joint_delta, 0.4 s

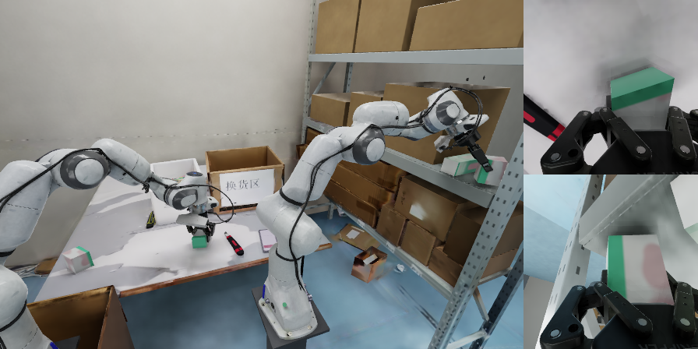R joints -75 33 -14 -62 -29 116 59, -33 -1199 431, -52 -40 -76, 66 -75 -6, 71. L joints -42 40 -12 -100 12 138 -30, 407 -140 27, 0 0 -100, 51 86 0, 57. Camera -607 -98 808, 86 -29 -41, -32 -95 0

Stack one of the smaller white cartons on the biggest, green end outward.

R498491505471512535520460 L500500500500500500500460
